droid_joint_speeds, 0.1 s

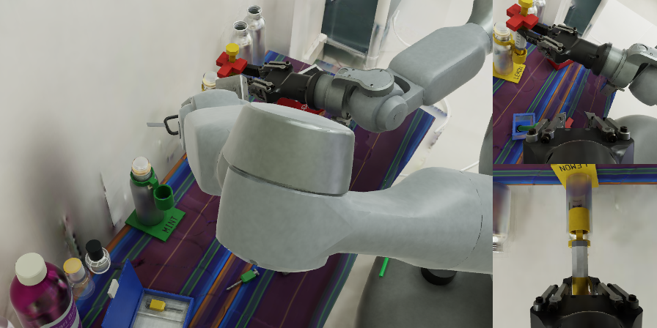R joints -27 50 -38 111 -127 1 -66, 585 -127 202, 98 -3 -21, 4 100 0, 25. L joints -64 -55 117 -104 -108 19 30, 415 8 224, -5 -64 -76, -86 -35 36, 29. Camera 141 676 1068, 29 -55 -78, -89 -46 0

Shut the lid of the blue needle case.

[-0.02, 0.02, -0.02, -0.06, -0.04, -0.05, 0.02, 1.00, 0.00, 0.00, 0.00, 0.00, 0.00, 0.00, 0.00, 0.69]
